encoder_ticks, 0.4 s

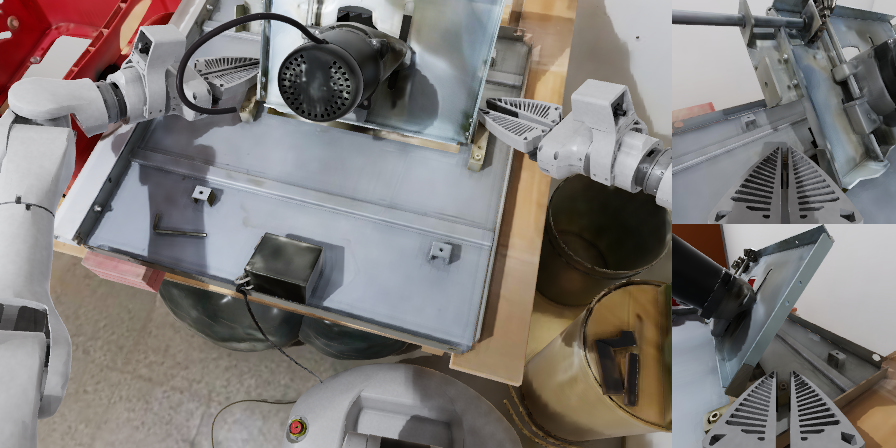R joints -28 -34 -33 -71 32 -22 43, 751 -61 177, 56 75 -35, 80 -60 0, 15. L joints 16 38 25 -38 -19 12 -60, 795 317 183, 69 -58 -44, -65 -76 -2, 6. Camera 230 29 827, 42 15 -90, 17 -98 -9
1727,1656,1673,1238,2413,1793,2534,15,2232,2485,2328,1621,1827,2185,1369,6

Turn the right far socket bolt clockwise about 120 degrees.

1722,1654,1674,1236,2413,1795,2534,15,2232,2486,2327,1620,1827,2185,1369,1
